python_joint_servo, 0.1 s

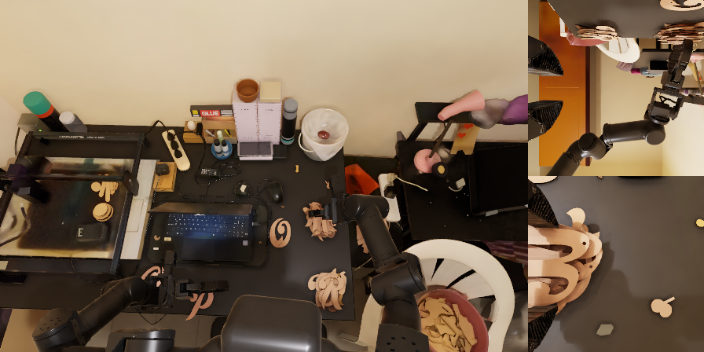R joints -42 -22 36 -55 -64 63 -19, 521 -205 47, 23 15 -96, 6 -99 -14, 85. L joints -6 63 -51 -88 95 36 -61, 217 150 201, 11 -99 0, 0 0 100, 28. Camera 70 9 1344, 43 2 -90, 3 -100 -1
right.servo_j([-0.738, -0.377, 0.631, -0.953, -1.119, 1.103, -0.332])
right.gripper.move(0.085)
left.servo_j([-0.100, 1.102, -0.898, -1.536, 1.665, 0.636, -1.065])
left.gripper.move(0.028)

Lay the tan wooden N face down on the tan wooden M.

right.servo_j([-0.739, -0.378, 0.635, -0.948, -1.116, 1.098, -0.325])
right.gripper.move(0.100)
left.servo_j([-0.097, 1.105, -0.897, -1.537, 1.666, 0.635, -1.064])
left.gripper.move(0.029)
